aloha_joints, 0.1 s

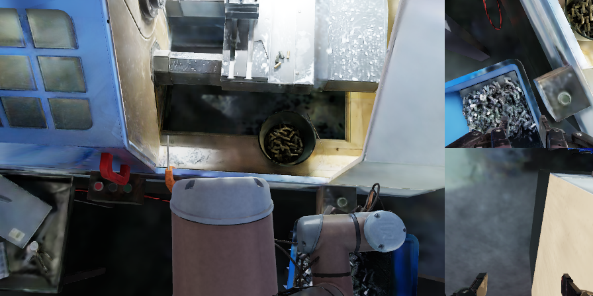R joints 46 -126 110 -95 -70 -41, 376 -438 735, 48 0 -88, -2 100 -1, 87. L joints 7 -80 141 -150 -90 33, 173 41 293, 0 0 -100, 90 -44 -1, 40. Camera 146 307 1351, 22 6 -97, 7 -100 -5
[0.114, -1.401, 2.462, -2.622, -1.565, 0.581, 0.46, 0.800, -2.205, 1.928, -1.655, -1.230, -0.716, 1.00]

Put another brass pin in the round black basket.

[0.316, -1.681, 2.539, -2.418, -1.566, 0.469, 0.46, 0.800, -2.205, 1.928, -1.655, -1.230, -0.716, 1.00]
